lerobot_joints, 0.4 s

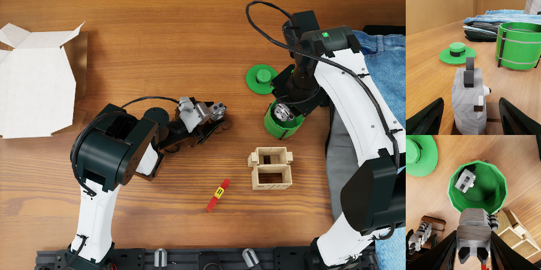R joints 12 107 94 -77 0 60, 342 -181 151, 2 0 -100, -75 -66 -1, 32. L joints -24 131 38 80 37 8, 368 -21 41, 47 -87 -17, -88 -48 -1, 55. Camera 29 35 866, 32 -3 -95, -1 -100 2
{"right_j1.pos": 12.0, "right_j2.pos": 106.5, "right_j3.pos": 93.6, "right_j4.pos": -76.5, "right_j5.pos": -0.3, "right_j6.pos": 59.9, "right_grip.pos": 35, "left_j1.pos": -24.1, "left_j2.pos": 131.1, "left_j3.pos": 38.4, "left_j4.pos": 79.7, "left_j5.pos": 37.2, "left_j6.pos": 7.9, "left_grip.pos": 60}

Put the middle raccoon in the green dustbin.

{"right_j1.pos": 9.9, "right_j2.pos": 105.5, "right_j3.pos": 91.3, "right_j4.pos": -73.8, "right_j5.pos": -0.6, "right_j6.pos": 60.5, "right_grip.pos": 28, "left_j1.pos": -24.1, "left_j2.pos": 131.1, "left_j3.pos": 38.4, "left_j4.pos": 80.3, "left_j5.pos": 37.2, "left_j6.pos": 7.8, "left_grip.pos": 60}
